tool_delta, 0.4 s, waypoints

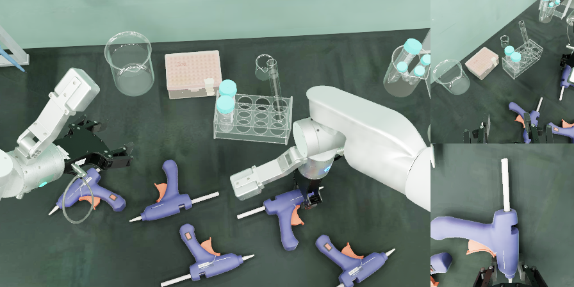R 170 1050 402, 0 100 -2, -31 2 95, 30. L -164 824 412, 50 65 58, 75 0 -66, 52. Camera 1071, 0 90 44, 100 0 0

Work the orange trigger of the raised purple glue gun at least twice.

R499498504501499501516 L500500500500500500499
